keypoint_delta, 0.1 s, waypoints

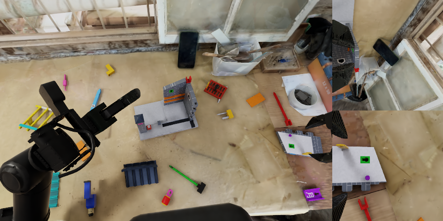R 508 675 169, -26 97 5, 17 -1 99, 95. L -91 484 267, 54 41 74, 62 -78 -3, 30. Camera 718, 0 91 40, 100 0 0

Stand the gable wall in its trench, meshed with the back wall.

R491531502500499499499499499 L500500500504498500498504500
